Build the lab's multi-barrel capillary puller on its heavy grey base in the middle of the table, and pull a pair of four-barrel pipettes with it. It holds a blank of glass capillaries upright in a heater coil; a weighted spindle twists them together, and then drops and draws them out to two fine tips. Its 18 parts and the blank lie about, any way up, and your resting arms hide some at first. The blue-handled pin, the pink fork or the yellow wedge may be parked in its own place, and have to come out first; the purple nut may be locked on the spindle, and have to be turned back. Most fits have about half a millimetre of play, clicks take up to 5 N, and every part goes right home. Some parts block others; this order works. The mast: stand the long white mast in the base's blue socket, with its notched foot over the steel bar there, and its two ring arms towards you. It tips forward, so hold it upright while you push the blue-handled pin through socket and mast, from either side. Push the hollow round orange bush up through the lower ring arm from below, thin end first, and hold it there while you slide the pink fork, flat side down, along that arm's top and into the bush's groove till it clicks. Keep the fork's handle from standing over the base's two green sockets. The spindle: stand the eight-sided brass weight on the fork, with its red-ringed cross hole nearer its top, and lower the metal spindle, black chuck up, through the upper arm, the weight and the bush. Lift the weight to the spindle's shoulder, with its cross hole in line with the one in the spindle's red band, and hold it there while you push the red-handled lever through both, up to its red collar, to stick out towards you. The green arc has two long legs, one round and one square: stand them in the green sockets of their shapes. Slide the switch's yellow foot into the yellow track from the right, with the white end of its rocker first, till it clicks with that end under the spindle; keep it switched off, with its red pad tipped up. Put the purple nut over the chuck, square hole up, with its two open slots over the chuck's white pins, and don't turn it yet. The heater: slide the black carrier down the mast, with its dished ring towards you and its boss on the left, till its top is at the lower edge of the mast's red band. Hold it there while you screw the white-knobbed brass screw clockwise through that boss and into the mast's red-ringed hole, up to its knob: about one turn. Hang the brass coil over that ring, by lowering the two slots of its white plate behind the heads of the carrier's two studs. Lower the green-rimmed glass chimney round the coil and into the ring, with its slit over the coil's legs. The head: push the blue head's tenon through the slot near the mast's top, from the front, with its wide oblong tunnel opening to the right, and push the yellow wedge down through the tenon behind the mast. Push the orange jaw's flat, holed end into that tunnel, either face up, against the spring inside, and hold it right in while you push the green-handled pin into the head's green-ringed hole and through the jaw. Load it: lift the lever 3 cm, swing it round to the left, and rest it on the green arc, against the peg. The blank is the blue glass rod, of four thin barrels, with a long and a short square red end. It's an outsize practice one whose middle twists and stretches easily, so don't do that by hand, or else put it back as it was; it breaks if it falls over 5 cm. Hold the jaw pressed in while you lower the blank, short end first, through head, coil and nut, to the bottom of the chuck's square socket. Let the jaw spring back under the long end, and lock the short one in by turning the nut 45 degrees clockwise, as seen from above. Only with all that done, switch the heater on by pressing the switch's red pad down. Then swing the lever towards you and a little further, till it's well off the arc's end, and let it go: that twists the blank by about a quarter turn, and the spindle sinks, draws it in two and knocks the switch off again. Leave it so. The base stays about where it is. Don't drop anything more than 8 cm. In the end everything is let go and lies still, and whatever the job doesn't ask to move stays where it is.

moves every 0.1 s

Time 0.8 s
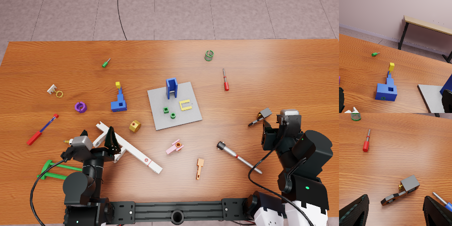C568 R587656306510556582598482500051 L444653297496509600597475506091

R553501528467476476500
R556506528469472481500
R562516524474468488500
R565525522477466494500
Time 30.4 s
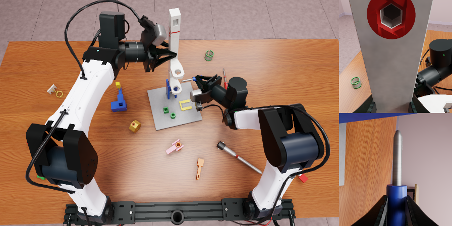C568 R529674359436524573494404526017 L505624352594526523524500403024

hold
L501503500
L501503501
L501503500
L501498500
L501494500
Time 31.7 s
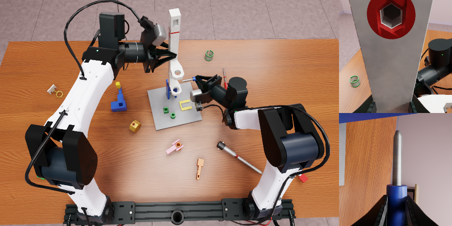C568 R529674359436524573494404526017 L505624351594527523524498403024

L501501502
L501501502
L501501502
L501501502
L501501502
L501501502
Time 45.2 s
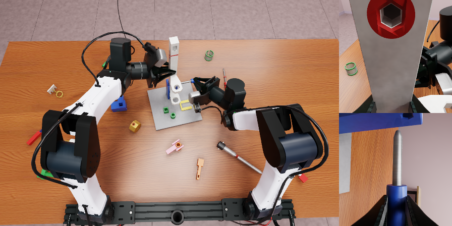C568 R526675357435525572494404528017 L506647351594526523524501403024

R493493497 L499503502
R496494498 L499503502
R498493499 L499503502
R500493500 L499503501
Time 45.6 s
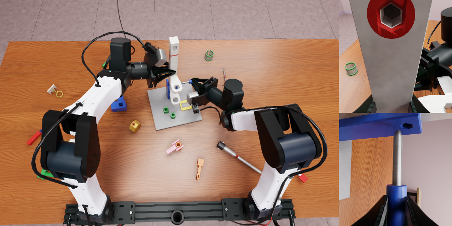C568 R525675357435525571494404528017 L506647351594526523524501403024

R500493500 L499503501
R500494499 L499503501
R500493499 L499503501
R500493499 L499503501
R500493499 L499503501
R500494499 L499503501
R500493499 L499503501
R500493499 L499503501
R500493500 L499503501
R500493500 L499503501
R500493500 L499503501
R500493500 L499503501
R500493500 L499503501
R500493500 L499502501
R500493500 L499503501
R500494500 L499502501
R500496500 L499502501
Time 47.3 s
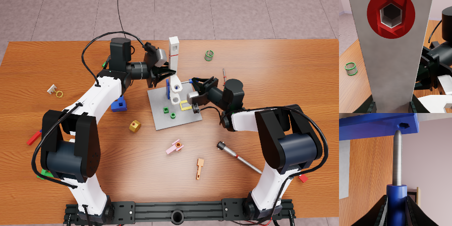C568 R525674356435524572495404528017 L506647351594526523524501403024

R500497500 L499502501
R500497500 L499502501
R500498500 L499502501
L499502501
L499502501
R497498500 L499502501
R494498501501499499490 L499502501
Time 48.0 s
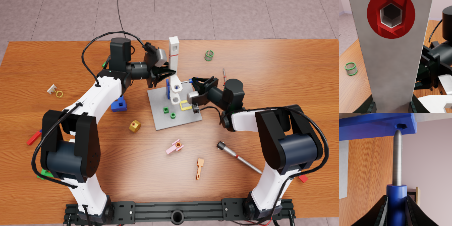C568 R524674356435524572495404527017 L506647351594526523524501403024

R492498501 L499502501
R492498500 L499502501
R492497500501498500490 L499502501
R490498498501497500490 L499502501
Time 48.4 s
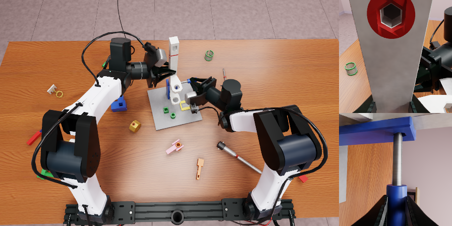C568 R523674356435524572494404527017 L506647351594526523524501403024

R489498497500496500490 L499502501
R487498496500495500490 L499502501
R486499495500494501490 L499502501
R484499494500493501490 L499502501
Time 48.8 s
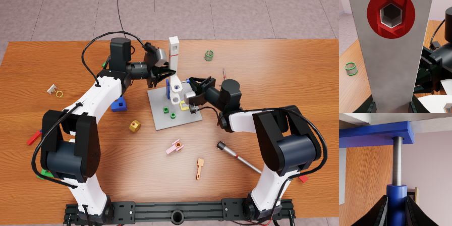C568 R522673356435524572494404526017 L505647351594526523524501403024

R482499492500492501490 L500502501
R480499491500491501490
R479499490500490501490 L500502500
R478499489500490501490 L500502500
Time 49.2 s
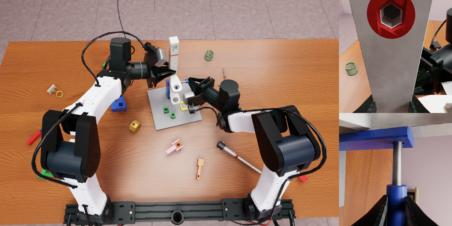C568 R521673356435524572494404526017 L505647351594526523524501403024

R476499488499489502490 L500502500
R475499487499488502490 L500502500
R474499486499487502490 L499502500
R473498485499487502490 L499502500
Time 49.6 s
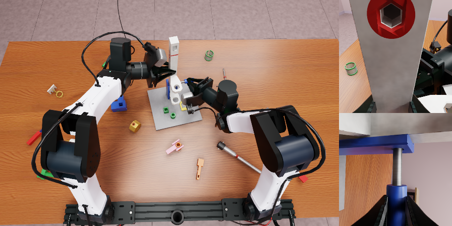C568 R520673355435524573494404526017 L505647351594526523524500403024

R473498485500487502490 L500502500
R472498485500487502490
R470498484500486502490 L499502500
R470498484499486502490 L500502500
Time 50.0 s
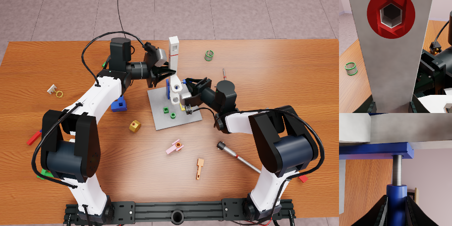C568 R518673355436524573494404526017 L505647351594526523524500403024

R469499484499486502490
R467498484499486502490 L500502500
R467498484499486502490 L499502500
R466498483499486502490 L500502500
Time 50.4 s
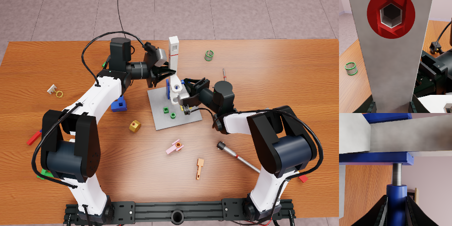C568 R517673355436524573494404526017 L505647352594526523524500403024

R465498483500486502490
R466498483500486502490
R465498483499486502490
R463498482499486502490
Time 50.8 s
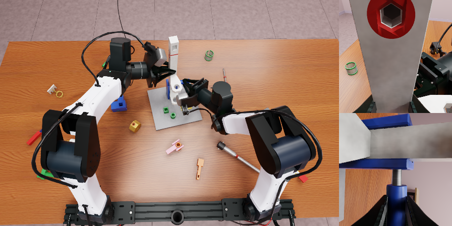C568 R516673354436524573494404526017 L505647352594526523524500403024

R461498482500486502490
R460498480500484502490
R458498478500483502490
R456497477500482502490
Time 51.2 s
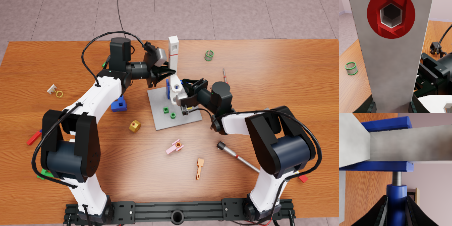C568 R515673354436524573494404527017 L505647352594526523524500403024

R454497475500481503490
R452497473500479503490
R452497472500479503490
R455497474500480503490
R458497476500481502490
R460498478500482502490
R462498480500484502490
R465498482500485502490
R467498483500486502490
R469498485500487501490
R472499487500488501490
R474499489500490501490
R476499491500491501490
R479499492500492501490
R481499494500493501490
R483500496500494500490
R486500498500496500490
R488500499501497500490
R490500500
R489500500
R489500500
R489500500
R489500500
R489500500
R489500500
R490500500
R490500500
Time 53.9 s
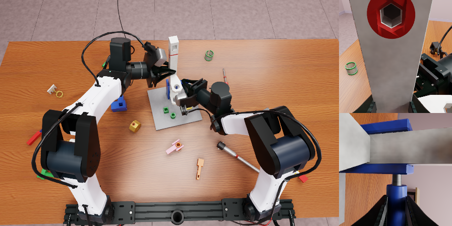C568 R515673354436524573494404527017 L505647352594526523524500403024

R489500499500497500490 L500498499501501499490
R488500498500496500490 L501495498502502499490
R488500497500495501490 L501493497503502498490
R487500496500494501490 L501490496504503498490
R486500495500494501490 L502488495504504498490
R486500493500493501490 L503485494505504497490
R485499492500492501490 L503482494506505497490
R485499491500491502490 L503480493507506496490
R484499490499490502490 L503477492508506496490
R484500490499490502490 L503476492508506496490
R481499488500489502490 L503476492508506496490
R479499486501488502490 L503477492508506496490
R476499485502487502490 L503477492508506496490
R474498483502486502490 L503476492508506496490
R472498481503486502490 L503476492508506496490
R469498480503485502490 L503476492508506496490
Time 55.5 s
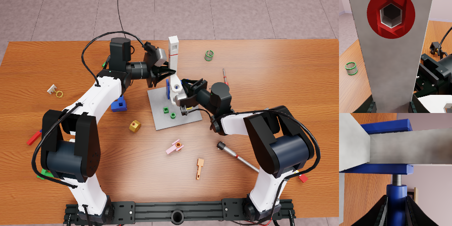C568 R515673354436523574494403525017 L505647352594526523524500403024

R467498478503484502490 L503477492508506496490
R465498477503483502490 L503477492508506496490
R464498476499484502490 L503477492508506496490
R462498475496485501490 L503477492508506496490
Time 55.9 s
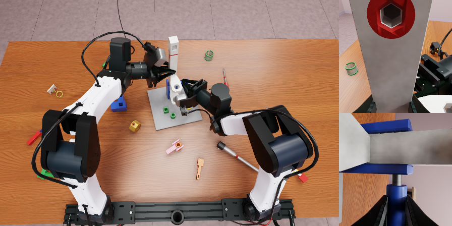C568 R515673354437522574495403524017 L505647352594526523524500403024

R460498475493485502490 L503477492508506496490
R459498475491484503490 L503477493508506496490
R459497476496483503490 L504477493507506496490
R459496476501482503490 L504477493507506496490
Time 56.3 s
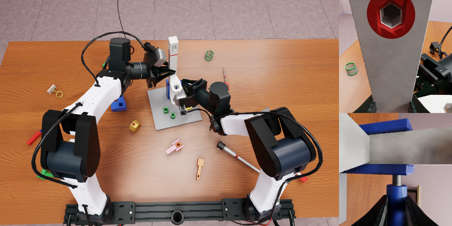C568 R515673354438526574494404529017 L505647351594525523524500403024

R462497478501483503490 L504477493507506496490
R464498479501484503490 L504477493507506496490
R467498481501485503490 L504477493507506496490
R469499483501486502490 L504477493507506496490
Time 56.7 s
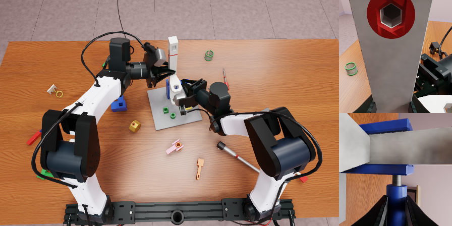C568 R515673354438525575494404528017 L505647351594525523524500403024

R471499484500488502490 L504478493507505497490
R500500500500500500490 L500500500500500500490
hold
R498500499
R498500499
R498500499
R498500499
R498500499
R498500499
R498500499
R498500499
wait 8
R500500500
hold
hold
hold
hold
hold
hold
R506505502499502499490 L498508500497499501490
R511511505498505498490 L496516501495498502490
R511510505498505498490 L496515501495498502532
R510510504498505498490 L497515501496498502532
R511510504498505498490 L497515501496498502524
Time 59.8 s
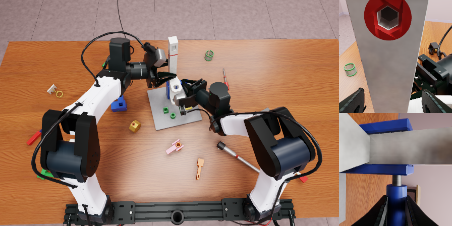C568 R515673354439525575494404528017 L505647351594525522523500403054

R510510504498505498490 L496516502495497502500
R510510504498505498490 L496516502495497502500
R510510504498505498490 L496517502495497503500
R504509500498501498490 L488510499496497502500
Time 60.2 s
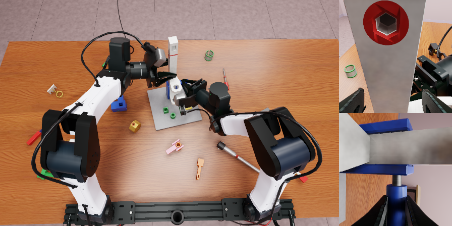C568 R515673354439525575494404528017 L505646351595524522522501403054

R497509496498498499490 L480503496497498502500
R488508491501495500490 L474499495498498502500
R480507487503491501490 L472491495502498501500
R479507486499492500490 L481490497504499501500
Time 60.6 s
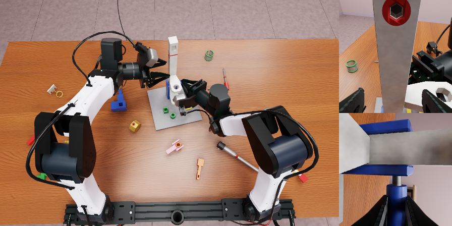C568 R514673354438522575495403524017 L499645350595524522523500403054

R478507486494492499490 L490495497
R477507486491492498490 L495502498
R476506486489492498490 L496503499499498502500
R476506486494492499490 L496504500498497502500
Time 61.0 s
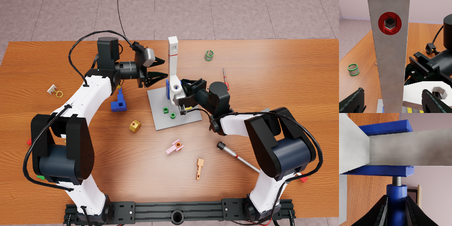C568 R514673354439527574494405529017 L498644349595522521521502402054

R476506486500492500490 L496504500498497503500
R487508493500497500490 L495504500498497503500
R499509500499502498490 L496504500498497503500
R499509500498502498490 L496503501498497502500
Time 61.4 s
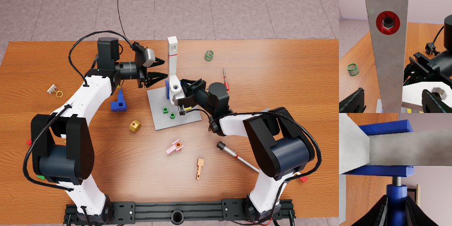C568 R514673354439525575494404528017 L498644349595523521521502402054

R498509499 L496503501498497502500
R498509499 L496504501498497502500
R498509499 L496503501498497502500
R498509499 L495504501498497503500
R498509499 L495504501498497503500
R498509499 L496503501498497503500
R498509499 L496502502499497502500
R498509499 L496502502499497502500
R498509499 L496503502499497502500
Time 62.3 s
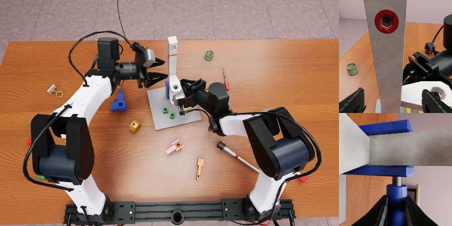C568 R514673354439525575494404528017 L498644349595523521521502402054

R498509499 L496503502498497502500
R498509499 L495503502498497502500
R498509499 L495503502498497502500
R498509499 L495503502498496503500
R498509499 L496503502498496503500
R498509499 L495503502498496503500
R498509499 L495503502498496503500
R498509499 L495503502498496503500
R498509499 L495503502498496503500
R498509499 L495503502498496503500
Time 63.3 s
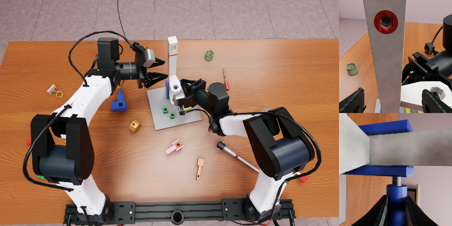C568 R514673354439525575494404528017 L498644349595523521521501402054

R498509499 L496503503499497502500
R498509499 L496503503499497502500
R498509499 L497503502
R498509499 L498503501
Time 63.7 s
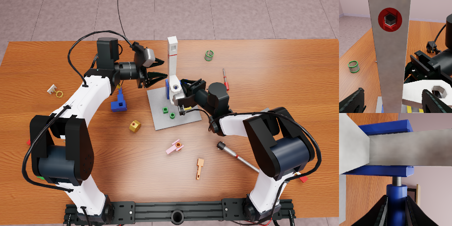C568 R514673354439525575494404528017 L497644349594524522523501403054

R498509499 L498502501
R498509499 L498502501
R505509501498503498490 L498502500
R512508503498506498490 L498501500
R511508503498505498532 L498502500
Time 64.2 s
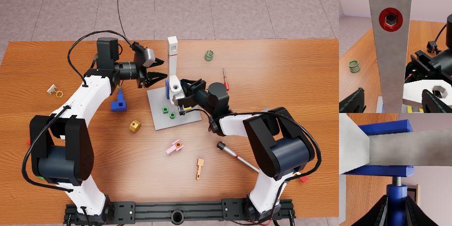C568 R514673354439525575494404528021 L497644349594524522523501403054

R510509503498505498532 L498502500
R511509503498505498523 L498502500
R512509504498505498500 L498502500
R513509504498505498500 L498502500
